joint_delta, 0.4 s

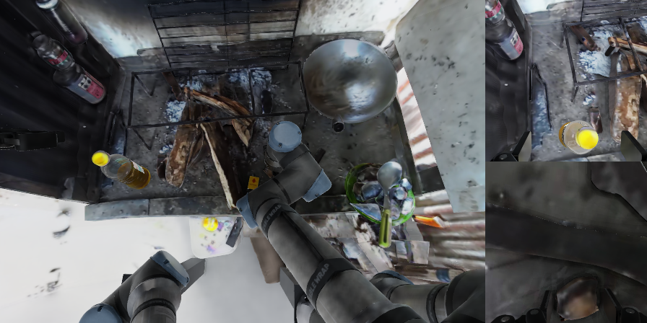R joints -55 -104 -125 -41 90 101, 456 -128 17, 0 0 -100, -91 -40 0, 55. L joints -44 -60 -109 -82 70 45, 404 373 410, 47 -2 -88, -5 -100 0, 88. Camera 239 -52 813, 29 4 -95, 5 -100 -3

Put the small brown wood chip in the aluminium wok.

R500495498508500499501
